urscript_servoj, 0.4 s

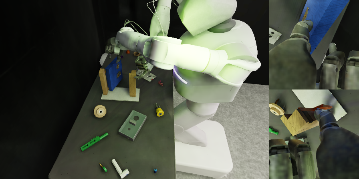R joints 139 -19 -60 126 -137 1 -21, 396 -21 208, 77 3 -63, -3 -100 -9, 58, tips -57 -56 202, -55 -124 201, -29 -73 101, -9 -76 96, 11 -84 87. L joints 112 -2 -25 65 -94 26 -5, 549 -111 236, 29 20 -94, 76 -65 9, 56, tips -51 64 199, -51 131 198, -23 80 98, -2 81 92, 15 86 84. Camera 364 727 826, 4 -70 -72, -100 -5 0
servoj([2.4219, -0.3396, -1.0413, 2.1997, -2.3858, 0.0088, -0.3702]) # right
rq_move(97) # right
set_thumb([-0.057, -0.056, 0.202]) # right
set_index([-0.055, -0.124, 0.201]) # right
set_middle([-0.029, -0.073, 0.101]) # right
set_ring([-0.009, -0.076, 0.096]) # right
set_little([0.011, -0.084, 0.087]) # right
servoj([1.9485, -0.0297, -0.4449, 1.1425, -1.6332, 0.4569, -0.0875]) # left
rq_move(105) # left
set_thumb([-0.051, 0.064, 0.199]) # left
set_index([-0.051, 0.131, 0.198]) # left
set_middle([-0.023, 0.080, 0.098]) # left
set_ring([-0.002, 0.081, 0.092]) # left
set_little([0.015, 0.086, 0.084]) # left

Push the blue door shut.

servoj([2.4157, -0.3134, -1.0547, 2.1727, -2.3810, -0.0121, -0.3803]) # right
rq_move(91) # right
rq_move(100) # left
set_index([-0.050, 0.130, 0.198]) # left
